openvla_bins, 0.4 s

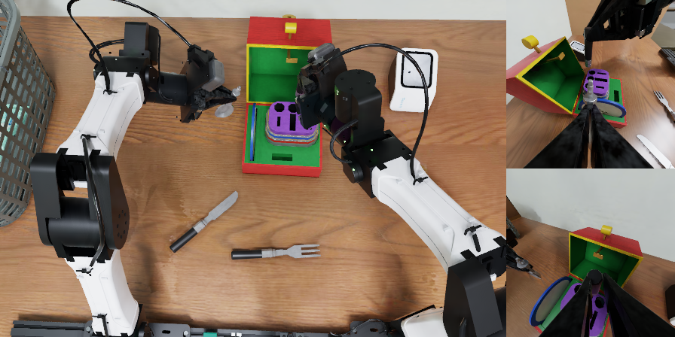R 96 -165 783, -38 -64 67, 90 -41 12, 17. L -46 -138 815, 90 5 43, 11 94 -33, 6. Camera 893, -1 -35 -94

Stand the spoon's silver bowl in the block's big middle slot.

128 128 128 128 128 128 0 128 128 128 129 128 128 0
